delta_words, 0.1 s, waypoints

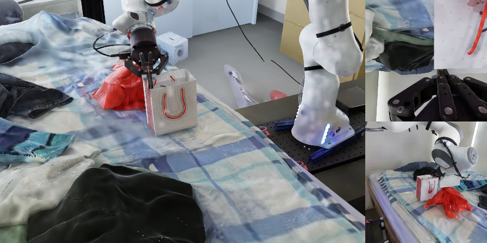R -86 567 1025, 17 52 -84, 98 -3 18, 3. Camera 735, 0 56 83, 100 -1 0

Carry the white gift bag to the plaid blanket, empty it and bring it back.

R right 52 up 41 near 70 tipaway 1 cw 1 close 1
